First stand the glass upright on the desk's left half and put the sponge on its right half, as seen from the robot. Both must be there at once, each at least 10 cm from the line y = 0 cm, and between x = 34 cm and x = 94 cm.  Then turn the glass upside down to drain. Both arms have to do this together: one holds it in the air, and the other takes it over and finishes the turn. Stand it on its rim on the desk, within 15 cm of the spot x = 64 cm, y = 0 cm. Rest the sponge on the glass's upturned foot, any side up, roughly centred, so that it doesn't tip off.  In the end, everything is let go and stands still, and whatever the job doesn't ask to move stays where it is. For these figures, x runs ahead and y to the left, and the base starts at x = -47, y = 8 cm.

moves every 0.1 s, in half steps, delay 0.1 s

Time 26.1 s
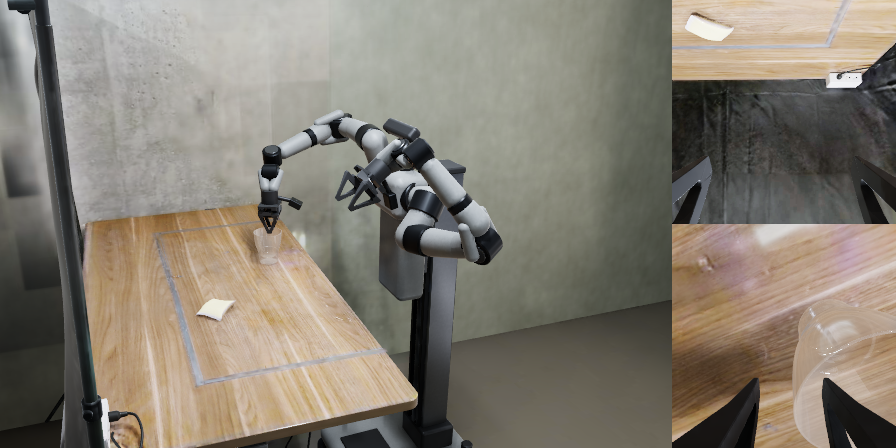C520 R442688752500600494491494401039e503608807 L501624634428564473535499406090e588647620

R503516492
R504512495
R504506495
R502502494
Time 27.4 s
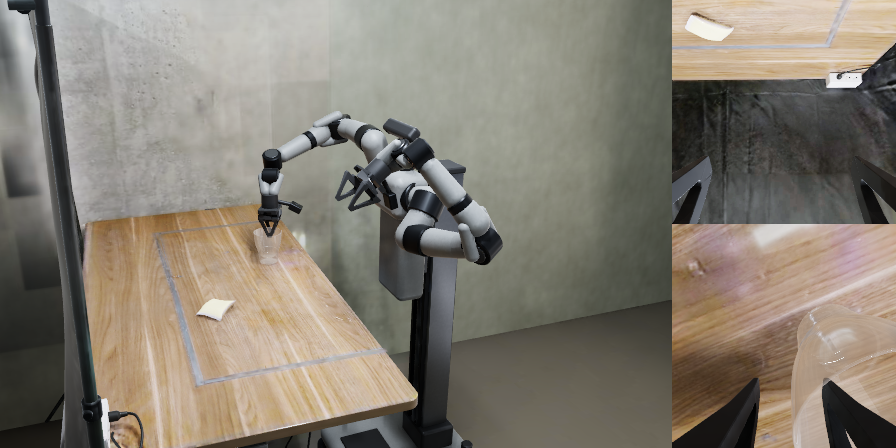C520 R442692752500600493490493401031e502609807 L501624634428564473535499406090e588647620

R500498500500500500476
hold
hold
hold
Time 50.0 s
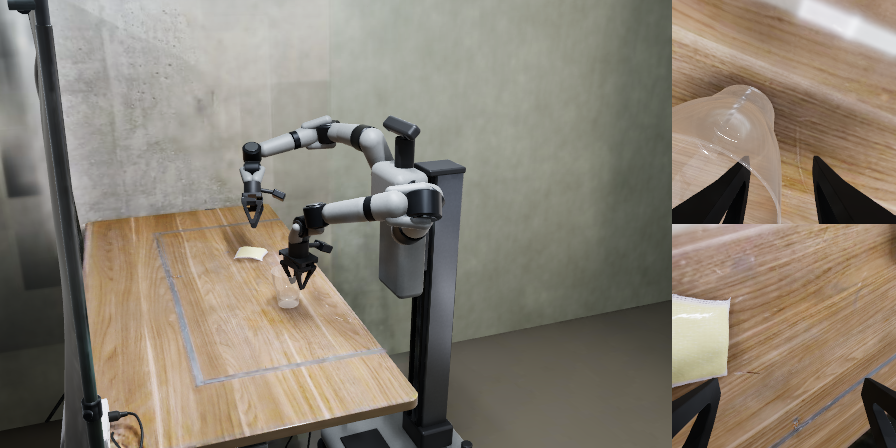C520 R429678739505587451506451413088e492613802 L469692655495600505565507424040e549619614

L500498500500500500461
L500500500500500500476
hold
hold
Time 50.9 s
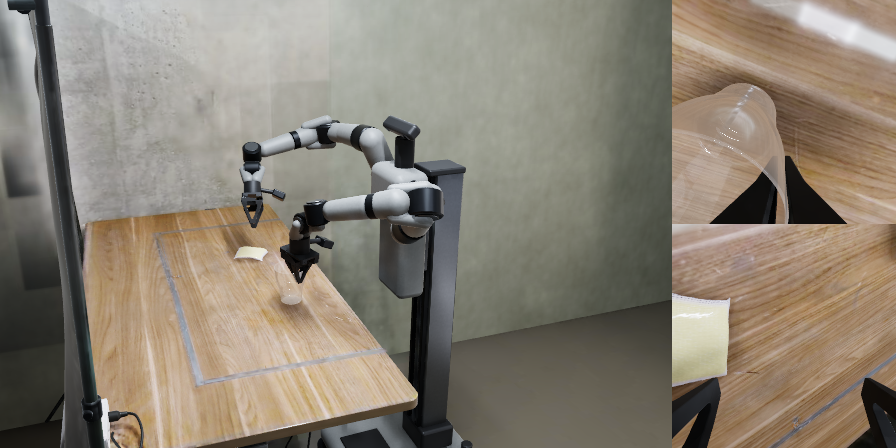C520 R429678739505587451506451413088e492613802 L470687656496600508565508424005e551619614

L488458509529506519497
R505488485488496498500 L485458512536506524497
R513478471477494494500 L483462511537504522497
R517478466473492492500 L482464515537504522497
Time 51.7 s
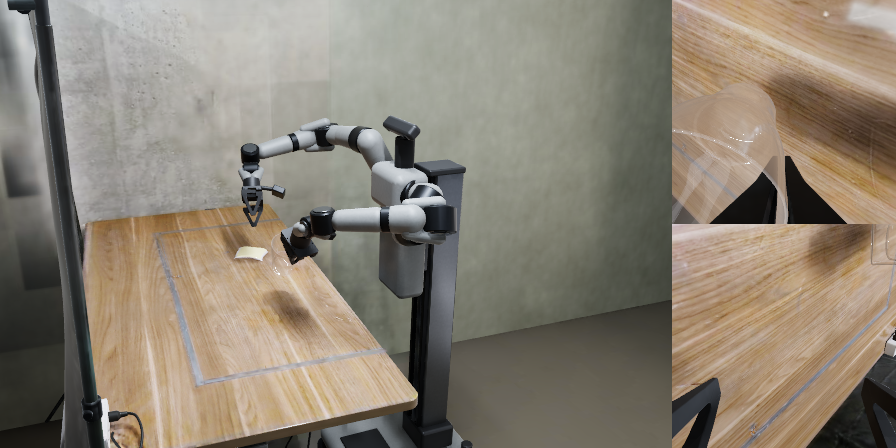C520 R431670731510571431508430429088e490616802 L466676662475583549551554433005e558628612

R521484465473490492500 L481470518537504522497
R522484463474490490500 L480472520535506521497e489494500
R522484463472490490500 L482474525535508521497e481488499
R522484463472490490500 L480472525533508521497
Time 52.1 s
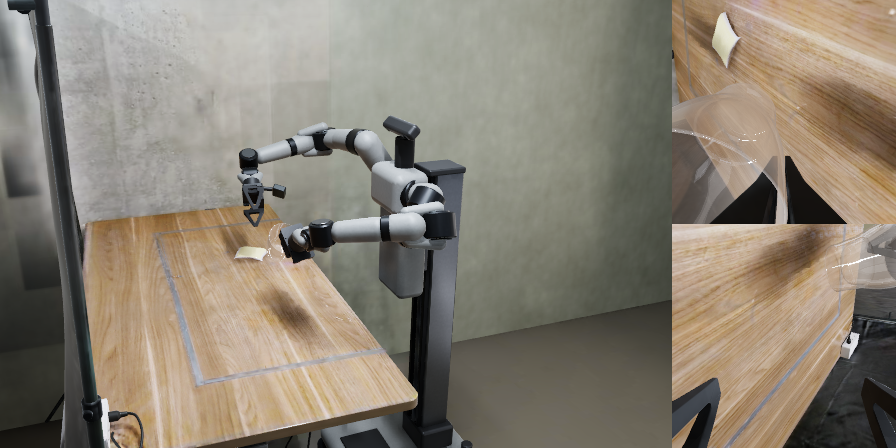C520 R434665724517555419508417445088e488620802 L462672666466564569539576448005e557631611

R521486465472492490500 L480468525535506521497
R521484465471492492500 L481476523535506521497
R519482464473492492500 L482480525535508521497e466498505
R519484464474490490500 L482482525536506519497e461496507
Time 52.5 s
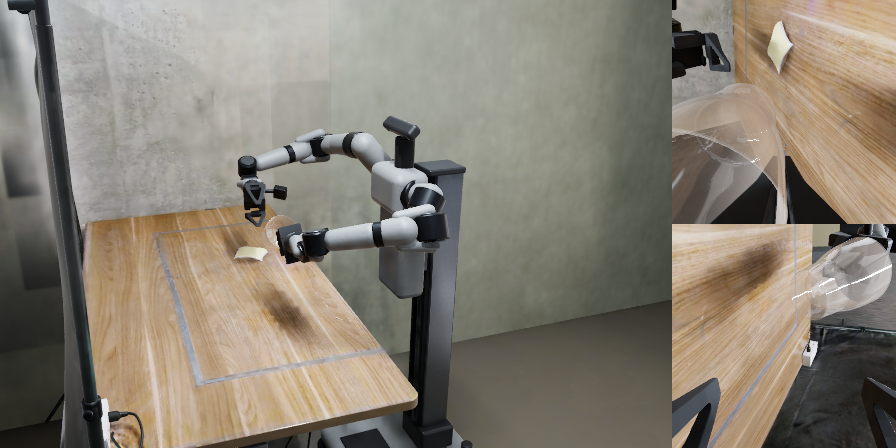C520 R437661718523539411507408462088e486625802 L459668670462544581526589463005e553633612

R520482463471490492500 L482480525534506519497
R519484466473492492500e490560498 L478472524533506521497
R517490472479494492500e494568500 L481480517528504517497
R516500478484494490500 L486486514523502513497
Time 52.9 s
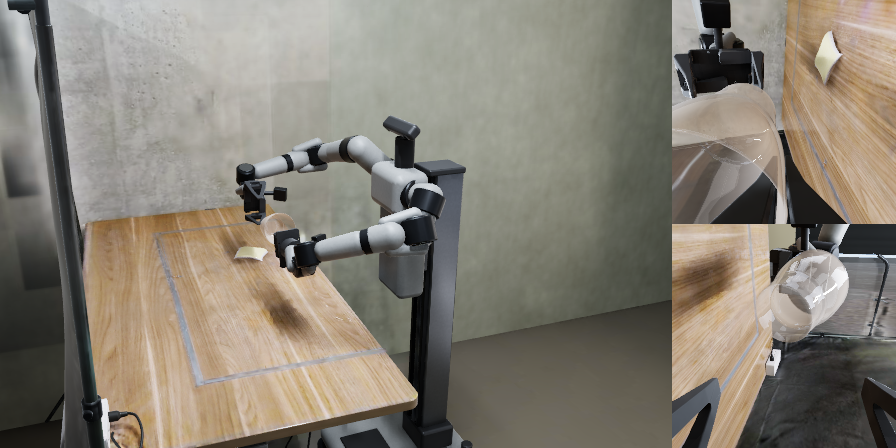C520 R439654710529518406505402483088e484634801 L456666675463517591512598487005e546636613

R515512488492494493500 L491490507514502509497
R510514489492496497500 L490494503516502510497
R509508488492496499500 L490494503516502510497
R507508488492496497500e497558497 L492492510517502511497
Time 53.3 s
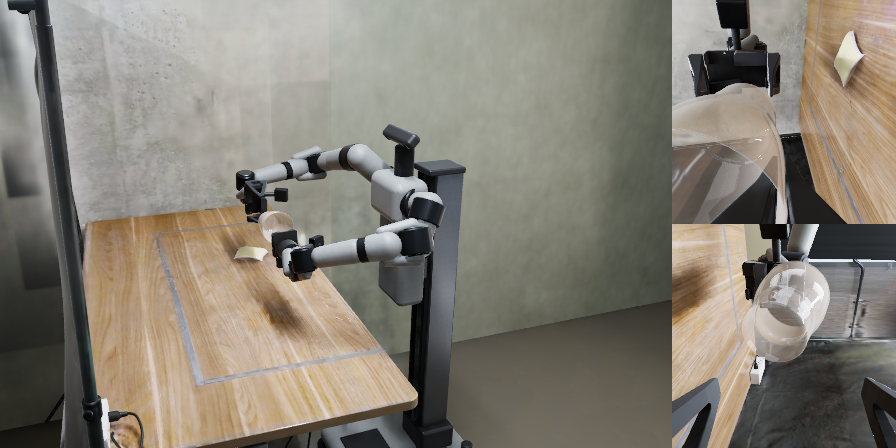C520 R440652707532508406502400492088e483641800 L454665677464507593507600495005e544644614

R509510488492496497500e497560497 L493494508517502511497
R509510488492496497500 L494494506517502511497
R510516489494496498500 L494494504516504510497
R507512492 L496496501512502507497
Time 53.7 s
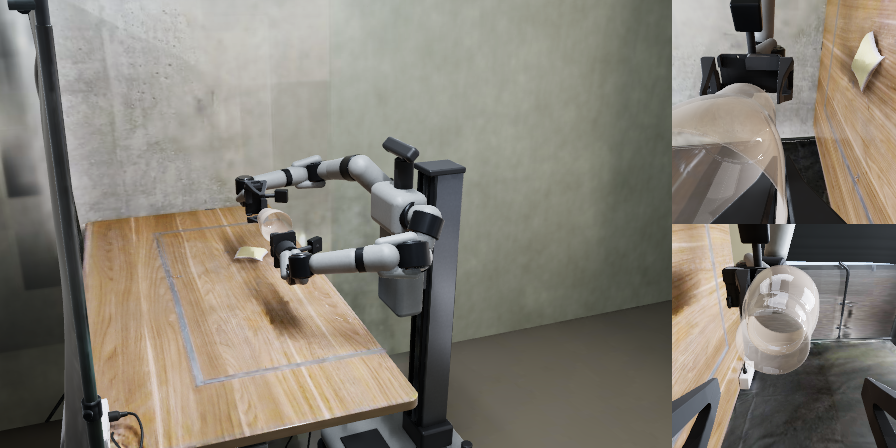C520 R441651705533502406500400498088e483649800 L453664679465499593502600502005e543653614

R503516497 L497498497509500505497
R503514499 L499492497507500505497
R502510501 L499488497505500504497e500500500
R500512500 L501486498e500494500
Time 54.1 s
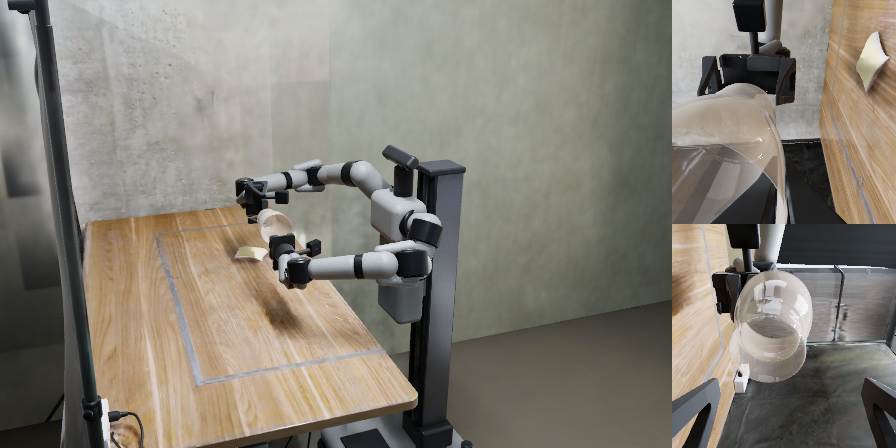C520 R442651704534501406501400500088e482652799 L452666679465496594501600505005e543658615

R500510500 L501484498
R502506501 L499486497
R503506499 L500490500
R502504501 L500496500
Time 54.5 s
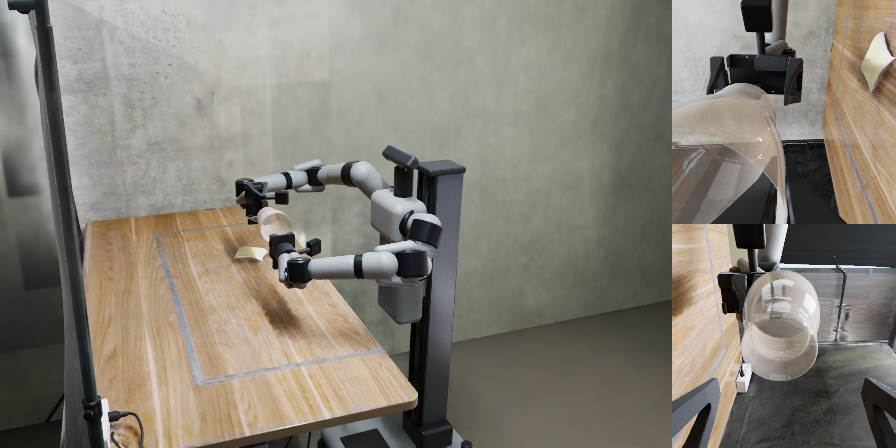C520 R442652704534501406501400499088e482652799 L452664679465494594500600506005e543658615

hold
hold
R513506477
R521508459
R523510455
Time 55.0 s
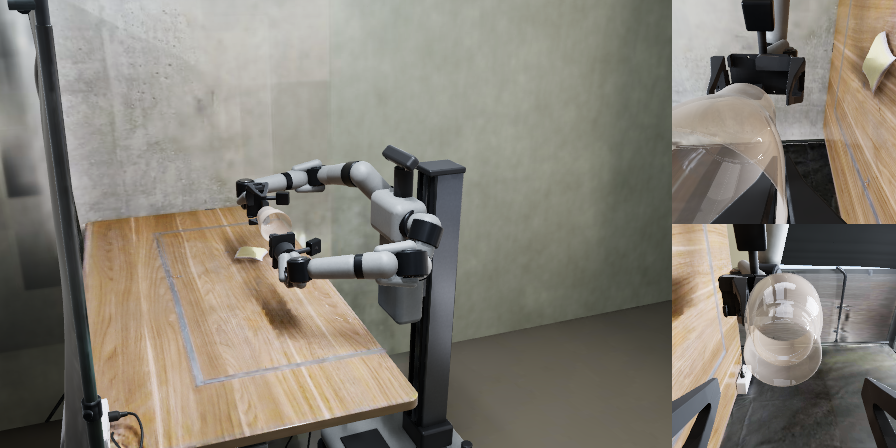C520 R444652702535501406501400499088e482652799 L452664679465494594500600506005e543658615

R514510467
R510508474
R509506476
R506506477
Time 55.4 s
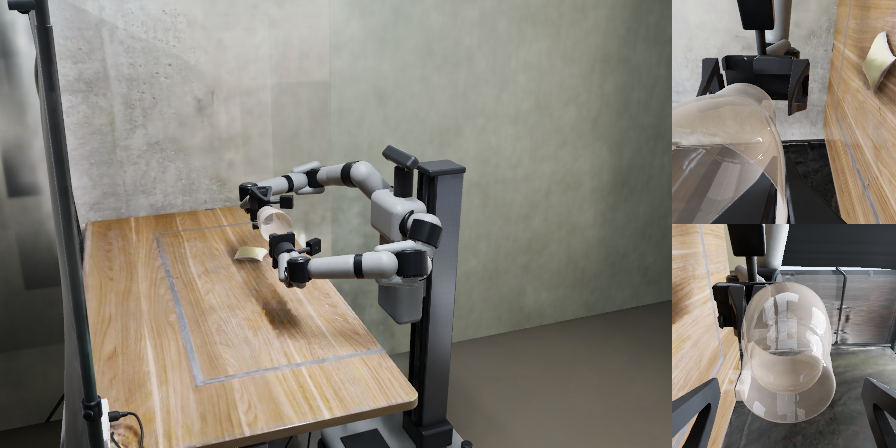C520 R446653696535501406500400499088e482653798 L452664679465494594500600506005e543658615

R505504481
R504504482
R506502483
R506502483
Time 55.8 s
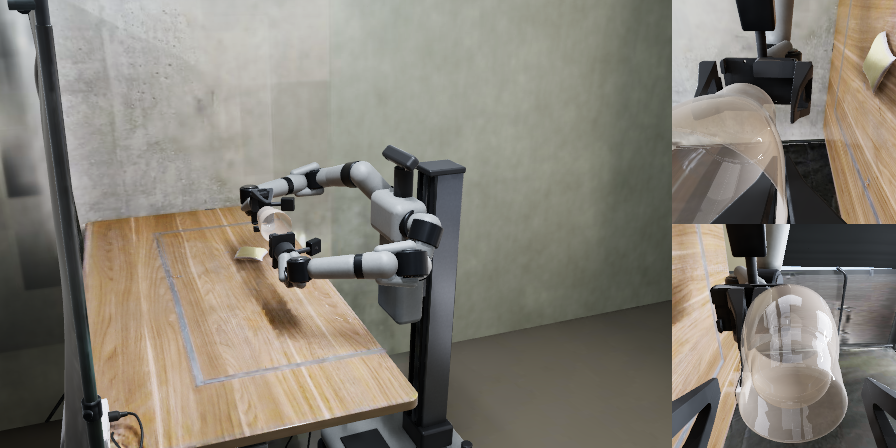C520 R448654693535501406499400499088e481654797 L452664679465494594500600506005e543658615

R505500485
R502500490
R502502494
R499502496
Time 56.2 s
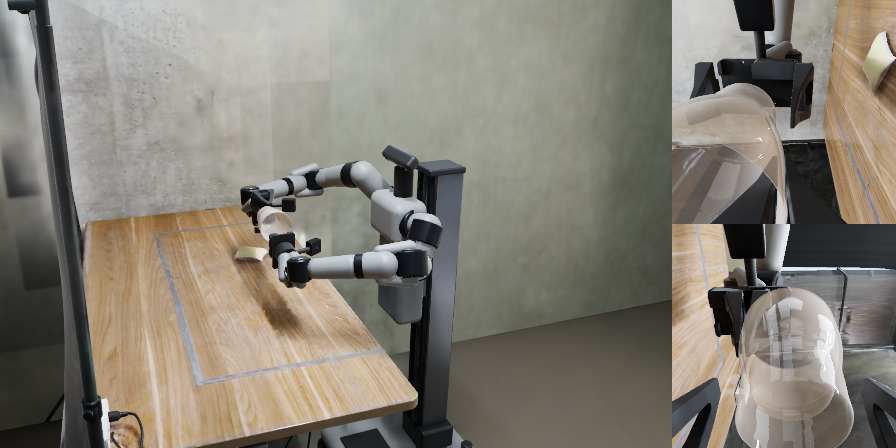C520 R448654691535501406499400499088e481655797 L452664679465494594500600506005e543658615

hold
hold
hold
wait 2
R500500500499500497460
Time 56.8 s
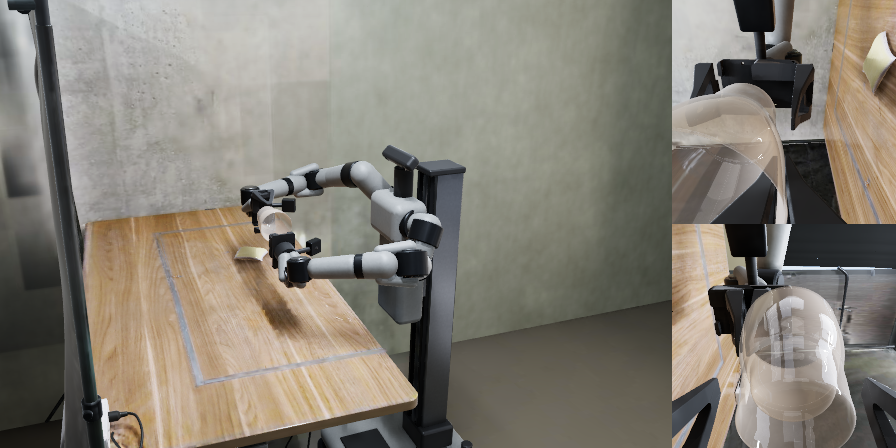C520 R448654690534501406500400499088e480655797 L452664679465494594500600506005e543658615

R500500500499500497460
R500500500500500500460
R500502500500500500460
R500502500500500500460
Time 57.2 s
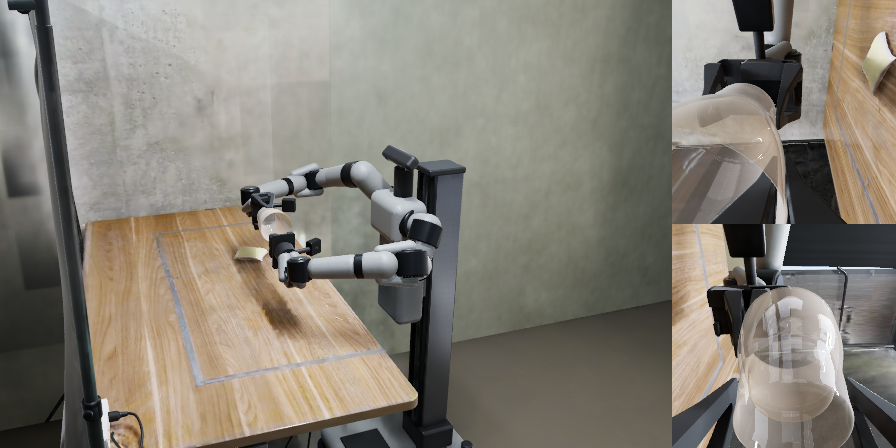C520 R448654690534501406499400499065e480655797 L452664679465494594500600506005e543658615

R500502500500500500460
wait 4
L500500500502500501537
L500500500502500501537
L501504498498500499527
